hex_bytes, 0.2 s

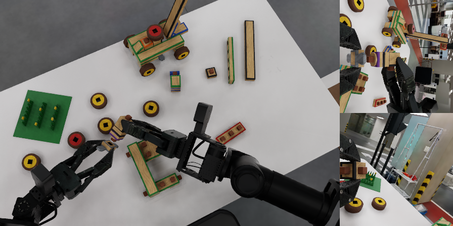R -117 850 249, -87 21 45, 37 88 30, 31. L -172 891 192, 66 30 69, 74 -9 -66, 31. Camera 1004, 0 95 31, 100 0 0

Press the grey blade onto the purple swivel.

800800800800800800FFF83680B82C800800800FFF
